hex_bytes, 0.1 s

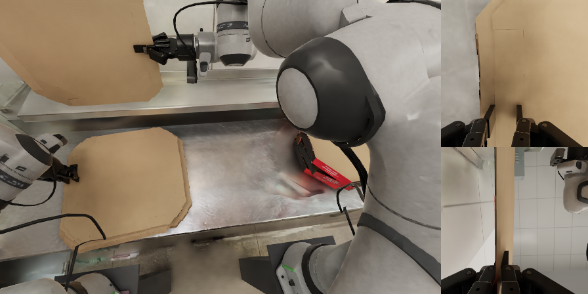R -215 411 547, -99 1 -11, 11 -6 -99, 3. L -511 777 257, 7 100 1, 97 -7 22, 30. Camera 833, 6 88 47, 100 -7 0

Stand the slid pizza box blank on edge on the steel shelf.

82578F86D804800828FFE800800800800800800A9C
